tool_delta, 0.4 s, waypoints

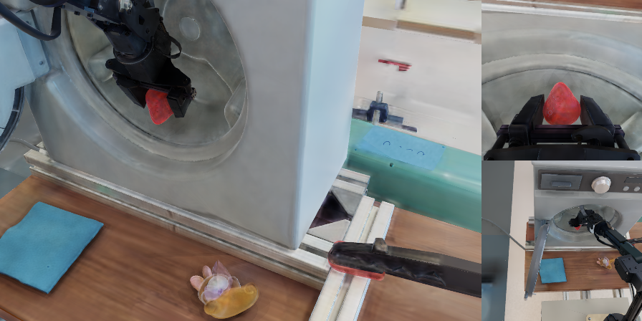R -101 283 447, 11 90 43, -93 -6 37, 40. Camera 433, -2 64 76, 100 3 0

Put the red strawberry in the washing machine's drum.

R491491515500501501460
